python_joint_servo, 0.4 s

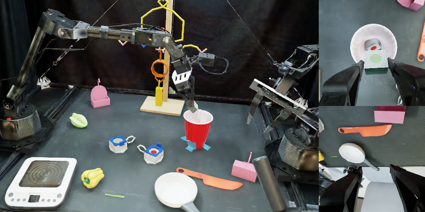R joints 23 -55 54 0 64 134, -83 -293 190, -18 40 -90, -37 -87 -32, 43. L joints 9 28 -24 -4 58 9, 78 -111 168, 0 -45 -89, -100 0 0, 37. Camera -808 -98 618, 88 9 -47, 12 -99 4
right.servo_j([0.404, -0.959, 0.935, 0.003, 1.113, 2.337])
right.gripper.move(0.043)
left.servo_j([0.163, 0.496, -0.413, -0.075, 1.018, 0.165])
left.gripper.move(0.037)

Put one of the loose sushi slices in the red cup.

left.servo_j([0.152, 0.573, -0.432, -0.072, 0.960, 0.164])
left.gripper.move(0.034)
